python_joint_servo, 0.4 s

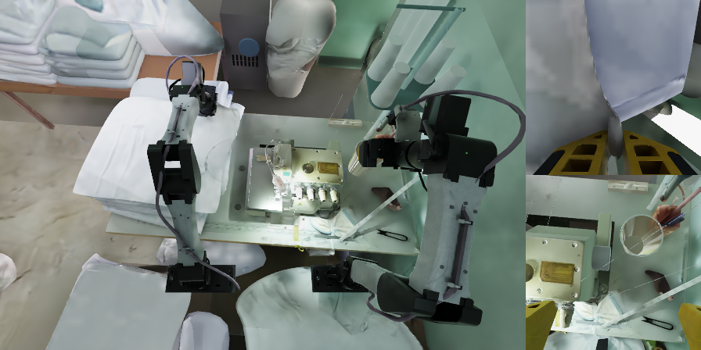R joints -12 76 98 -83 -5 -11, 277 -267 634, 49 -1 -87, 1 -100 1, 94. L joints 2 133 119 -41 11 -81, 589 216 436, 56 -16 -81, 80 -13 58, 8. Camera -26 46 1184, 40 -1 -91, 0 -100 2
right.servo_j([-0.202, 1.332, 1.707, -1.443, -0.085, -0.188])
right.gripper.move(0.094)
left.servo_j([0.036, 2.318, 2.072, -0.720, 0.190, -1.407])
left.gripper.move(0.008)

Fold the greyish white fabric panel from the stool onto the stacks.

left.servo_j([0.021, 2.051, 1.958, -0.715, 0.142, -1.415])
left.gripper.move(0.000)
